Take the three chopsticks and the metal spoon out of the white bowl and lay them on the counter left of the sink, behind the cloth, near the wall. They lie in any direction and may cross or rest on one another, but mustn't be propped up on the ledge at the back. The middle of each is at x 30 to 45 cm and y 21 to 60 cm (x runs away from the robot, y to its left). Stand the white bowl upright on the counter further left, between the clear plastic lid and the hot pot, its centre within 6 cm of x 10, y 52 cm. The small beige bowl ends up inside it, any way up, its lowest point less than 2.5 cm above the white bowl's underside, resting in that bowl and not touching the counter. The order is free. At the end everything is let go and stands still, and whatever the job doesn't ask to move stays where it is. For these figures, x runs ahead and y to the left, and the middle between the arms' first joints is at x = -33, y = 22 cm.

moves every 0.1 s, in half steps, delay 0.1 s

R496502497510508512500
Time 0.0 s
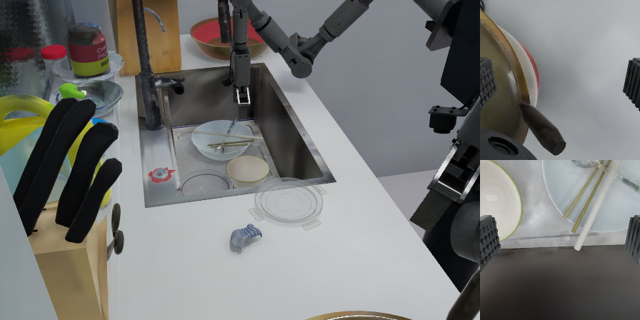C536 R499675546500600502484498599082e546645565 L552594347469595496552521583083e569577316

R492506500520516524500 L499500504
R491508496529518532487 L499500504
R489510494536522537487
R488512490538518536481
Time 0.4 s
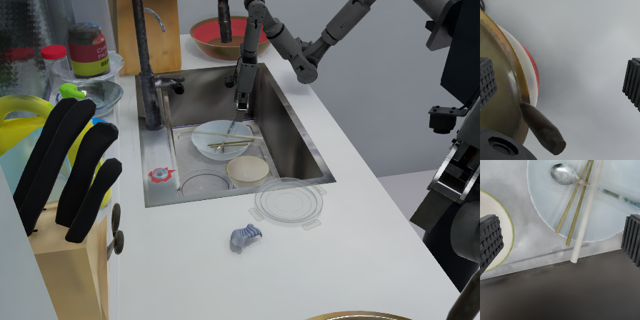C536 R497676545479595524504476597065e549648561 L552594347469595496552521583082e569577316

R486514487541516532493
R485518483538514525486e506500471
R482520478535510519490e498494465
R470526474528510511485
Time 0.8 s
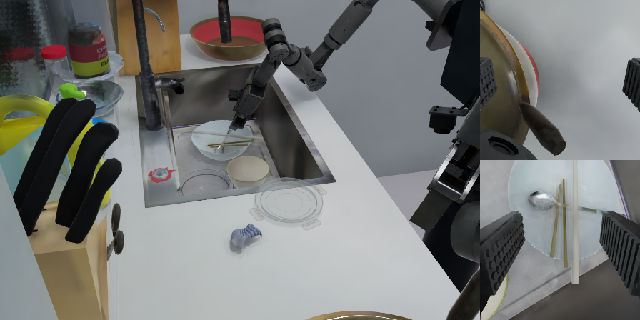C536 R493680543466578552523453585047e552650553 L552594347469595496552521583082e569577316

R466538463519510506492
R454554461507514503488
R445570455498516502500
R453568481496514501500
